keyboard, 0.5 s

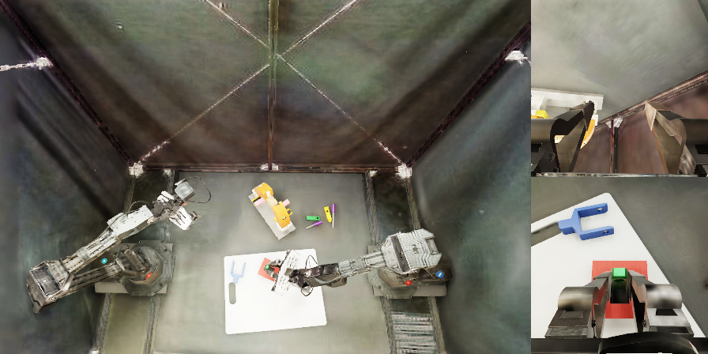R 12 1170 202, -58 77 27, 41 -1 91, 16. L -267 1074 395, 42 82 40, -70 0 72, 56. Camera 1247, 0 90 44, 100 0 0

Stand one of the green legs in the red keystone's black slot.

R> a2 f5 w1 x7
